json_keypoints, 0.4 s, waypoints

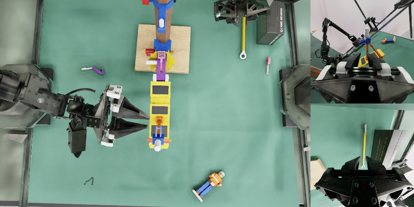R 237 -244 56, 1 -31 -95, -4 -95 31, 20. L -96 57 187, -17 -98 -11, -76 20 -62, 21. Camera -154 8 795, 17 3 -98, 1 -100 -3
{"right": {"points": [236.3, -206.7, 170.1, 237.7, -224.8, 49.8, 236.2, -263.1, 62.3]}, "left": {"points": [-75.8, 175.0, 199.7, -111.2, 61.3, 174.5, -80.2, 53.4, 199.5]}}

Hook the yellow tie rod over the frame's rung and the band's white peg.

{"right": {"points": [239.8, -209.0, 171.2, 241.1, -228.1, 51.1, 238.9, -265.9, 63.7]}, "left": {"points": [-76.1, 175.1, 199.3, -111.7, 61.5, 173.9, -80.1, 53.4, 199.5]}}
